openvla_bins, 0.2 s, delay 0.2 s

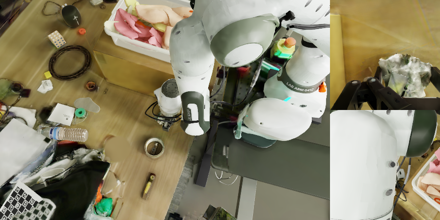R 20 47 1067, -1 36 93, -28 89 -35, 71. Camera 1033, 0 -39 -92

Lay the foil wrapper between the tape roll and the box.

128 128 128 129 127 129 95
